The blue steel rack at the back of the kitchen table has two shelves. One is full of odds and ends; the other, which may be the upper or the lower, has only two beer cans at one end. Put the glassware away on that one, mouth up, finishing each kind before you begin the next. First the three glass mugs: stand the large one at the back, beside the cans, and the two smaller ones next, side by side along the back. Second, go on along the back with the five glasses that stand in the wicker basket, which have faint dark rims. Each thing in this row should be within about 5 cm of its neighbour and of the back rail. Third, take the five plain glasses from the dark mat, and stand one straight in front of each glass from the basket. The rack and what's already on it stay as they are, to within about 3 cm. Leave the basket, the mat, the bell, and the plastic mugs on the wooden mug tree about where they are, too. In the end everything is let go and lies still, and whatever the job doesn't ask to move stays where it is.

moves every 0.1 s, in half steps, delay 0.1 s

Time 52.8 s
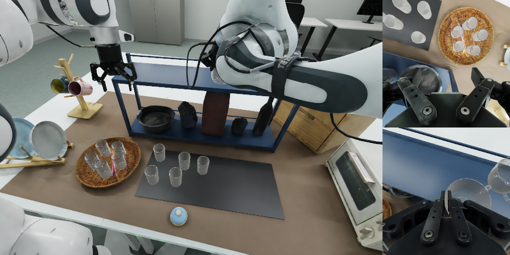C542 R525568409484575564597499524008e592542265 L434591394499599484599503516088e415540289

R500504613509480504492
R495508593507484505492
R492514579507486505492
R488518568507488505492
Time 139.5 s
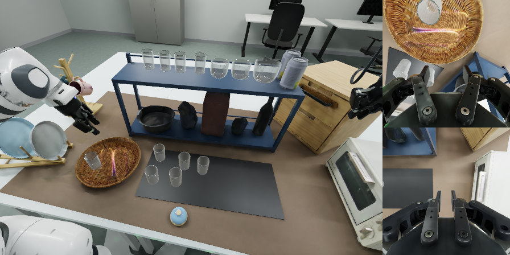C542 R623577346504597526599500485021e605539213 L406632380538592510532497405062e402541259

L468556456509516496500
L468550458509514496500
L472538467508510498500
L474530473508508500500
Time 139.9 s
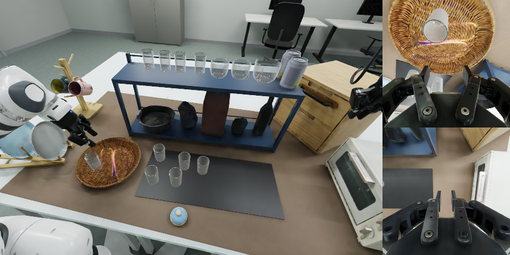C542 R623577346504597526599500485021e605539213 L402640374541591508526497403062e401542257

L475522479509506502500
L475518481507504503500
L476512485507504503500
L479506490506502501500
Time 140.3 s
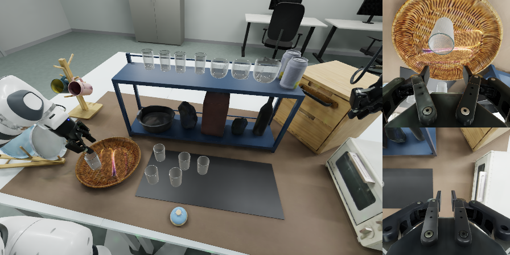C542 R623577346504597526599500485021e605539213 L401645370542591507524497403062e401542256

L480502492507502503500
L480502494507500503500
L480504492507500503500
L480504492507500503500
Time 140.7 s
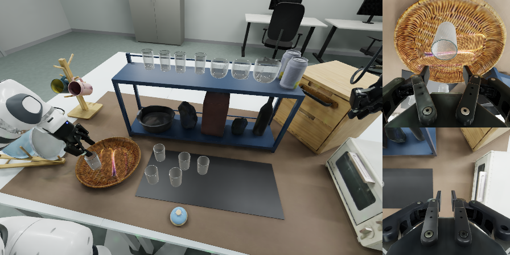C542 R623577346504597526599500485021e605539213 L399647368542591507523497403062e401542256

L480504492507502503500
L483498496507502503500
L484494499507500503500
L486492501507500503500
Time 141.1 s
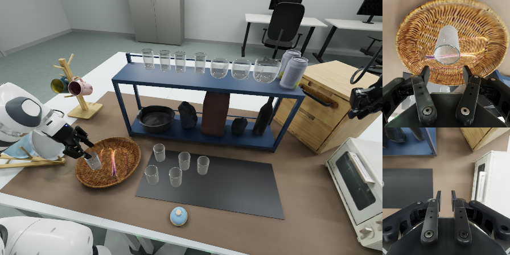C542 R623577346504597526599500485021e605539213 L399648367542591507523497403062e401543255

L486490503507500503500
L486490503507500503500
L486490503507500503500
L488492503
L492494500
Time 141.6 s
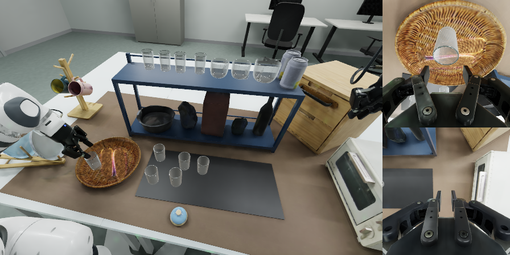C542 R623577346504597526599500485021e605539213 L397647368541591509523500403062e401543254

hold
hold
hold
hold
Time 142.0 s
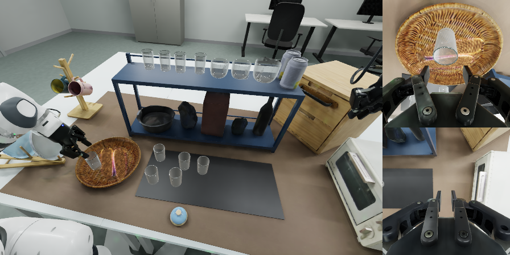C542 R623577346504597526599500485021e605539213 L397647368541591510523501403062e401543253

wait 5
L500516502498500500507
L500530502498500500507
L500544502498500500507
L500548502
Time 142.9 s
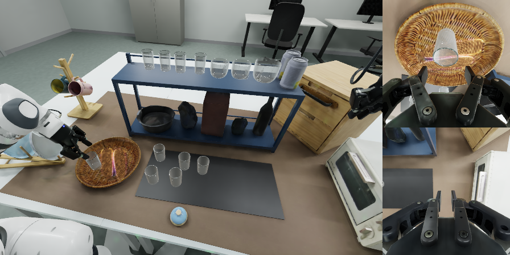C542 R623577346504597526599500485021e605539213 L397649367540591510523501403069e401543254

L500544502
L501530504
L503524505
L504520507501500494500
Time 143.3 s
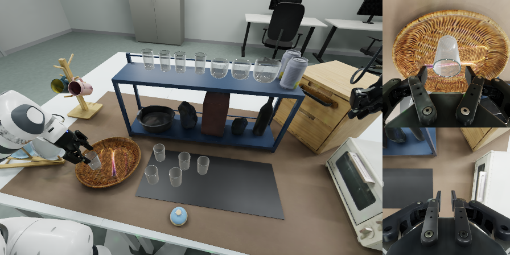C542 R623577346504597526599500485021e605539213 L396655367539592509522500403069e401542257

L506520509501500494500
L508518510501498494500
L510518510501498494500
L510518510503500493500
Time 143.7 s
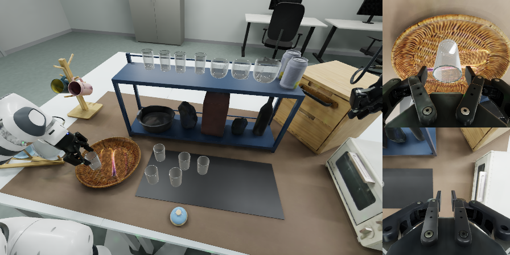C542 R623577346504597526599500485021e605539213 L396657366539592509523500403069e401542259

L510516510503500493500
L510510510503500493500
L513506512501500494500
L513502512
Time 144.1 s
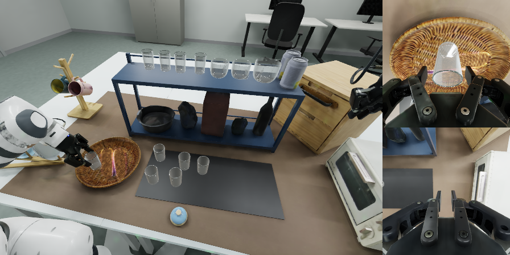C542 R623577346504597526599500485021e605539213 L395659366539592509522500403069e401541260

L513500512
L511500512
L508500510
L504500509
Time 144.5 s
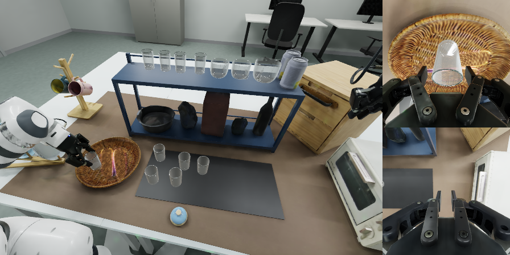C542 R623577346504597526599500485021e605539213 L397659367541591510522500403069e401541261

L499498506
L497496505
L497496503
hold
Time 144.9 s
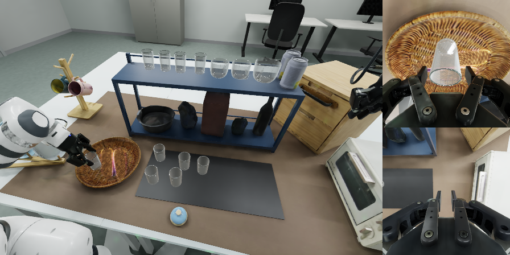C542 R623577346504597526599500485021e605539213 L397659368541591510523500403069e400541261

hold
hold
hold
L502500498500500500460
L502500498500500500460
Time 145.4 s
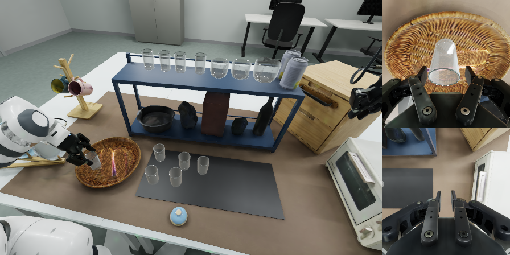C542 R623577346504597526599500485021e605539213 L397659368541591510523500403069e400541262

L502500498500500500460
L502500498500500500460
L502500498500500500460
L502500498500500500460
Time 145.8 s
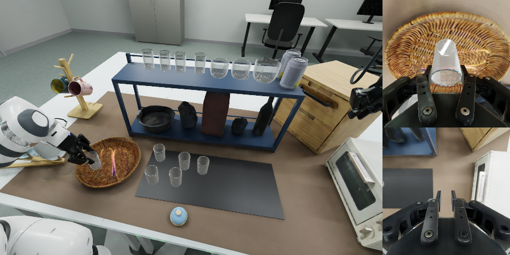C542 R623577346504597526599500485021e605539213 L397659368541591510523500403051e400541262

L502500498500500500460
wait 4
L502484498
L502468498
L502442498
L500418498
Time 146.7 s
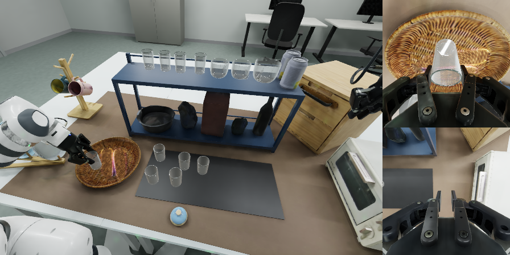C542 R623577346504597526599500485021e605539213 L398657368542590510521501402052e400542260

L493428497
L489448494
L488470492497494503490
L490484490495496503490
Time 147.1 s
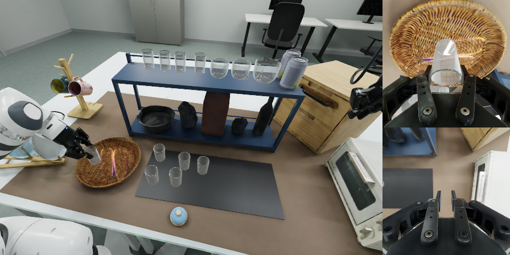C542 R623577346504597526599500485021e605539213 L398650369543590511521502402052e400542256

L490490492495496505490
L491490496497496505490
L493492497
L496494499
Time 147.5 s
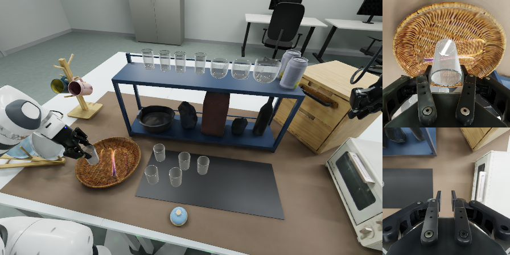C542 R623577346504597526599500485021e605539213 L397649368541591510523500403052e401543255

hold
hold
hold
hold
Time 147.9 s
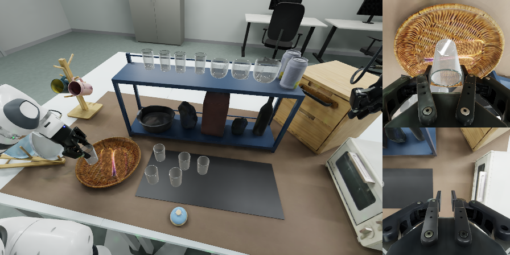C542 R623577346504597526599500485021e605539213 L397648368540591510523500403052e401543254

L507484513
L513468524500496500490
L521442541500490500490
L528426553500484498490
L534414562502478498490
L539410567501474496490
